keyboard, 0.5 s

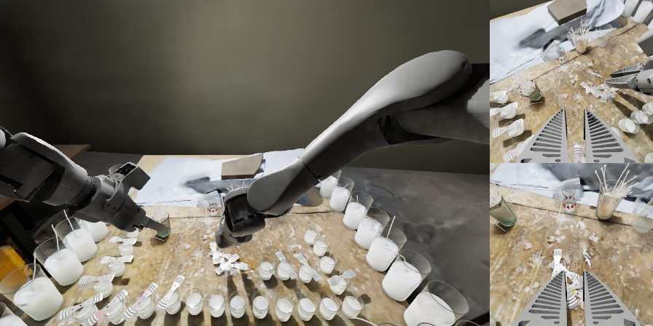R -49 576 453, -15 87 46, 95 0 31, 31. L -240 442 397, 24 87 44, 87 0 -49, 32. Base. Camera 678, 1 50 87, 100 -1 0

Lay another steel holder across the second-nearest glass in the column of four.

R> a41 f4 s12 j2 z2
